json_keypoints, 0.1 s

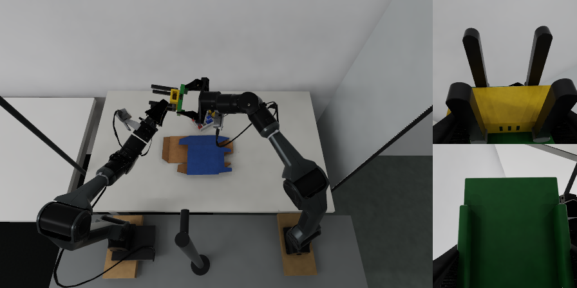R 362 91 348, 24 92 -32, -91 10 -39, 80. L 343 154 335, 79 -55 27, -42 -17 89, 68. Camera -160 -27 1014, 48 1 -88, 3 -100 0
{"right": {"points": [333.7, -18.9, 386.1, 407.6, 86.3, 367.4, 316.4, 96.2, 328.3]}, "left": {"points": [248.2, 219.7, 303.1, 324.9, 146.8, 374.6, 361.7, 161.4, 296.3]}}

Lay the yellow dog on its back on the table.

{"right": {"points": [333.7, -18.6, 389.3, 404.0, 85.9, 366.8, 323.4, 94.8, 331.0]}, "left": {"points": [249.1, 221.8, 297.9, 333.2, 151.8, 355.7, 357.5, 162.2, 301.4]}}
